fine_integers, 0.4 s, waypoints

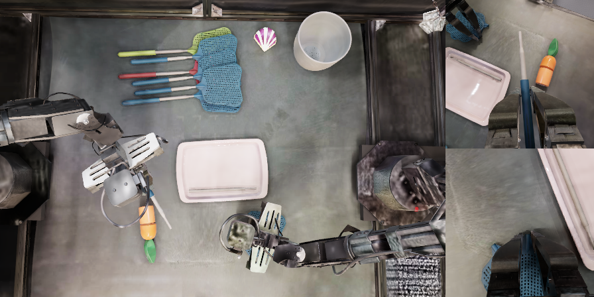R -105 -83 17, 14 51 -85, 96 -26 0, 8. L -15 118 149, -56 -32 -76, -49 87 0, 11. Camera 0 -9 854, 10 -4 -99, 1 -100 4
-10547,-8306,1723,-21754,-16613,-6218,823,-1527,11808,14892,6200,-23722,2312,1105

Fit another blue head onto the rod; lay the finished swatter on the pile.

-10766,-7865,5790,-22001,-15886,-6716,0,-1571,11845,14930,5744,-23221,2315,0
